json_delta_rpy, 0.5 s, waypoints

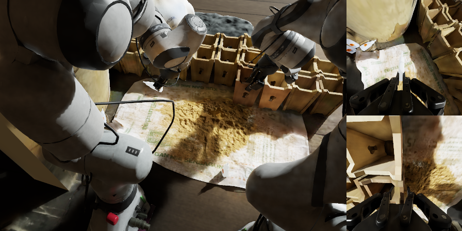R 561 -100 140, 5 34 -94, -100 -4 -6, 43. L 420 242 169, 11 41 -91, 98 -22 2, 12. Camera -206 -27 845, 58 20 -79, 30 -95 -2

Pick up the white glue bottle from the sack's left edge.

{"right": {"position": {"x": -7.0, "y": 3.3, "z": 75.0}, "rotation": {"roll": 2.4, "pitch": 2.3, "yaw": 7.7}, "grip": 0.61}, "left": {"position": {"x": 45.4, "y": -105.1, "z": 21.5}, "rotation": {"roll": -4.4, "pitch": 2.1, "yaw": -52.2}, "grip": 0.00}}
